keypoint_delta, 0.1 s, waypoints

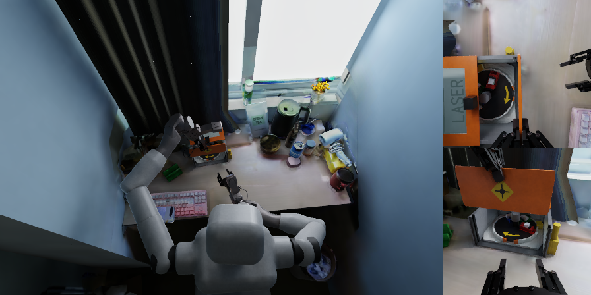R -18 1240 553, -38 24 89, 92 0 39, 43. L -105 1140 655, 34 94 5, 17 -1 -98, 4. Camera 1335, -2 87 50, 100 2 0

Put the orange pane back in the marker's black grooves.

R499500500496500498504500502 L511514507497500504499500495
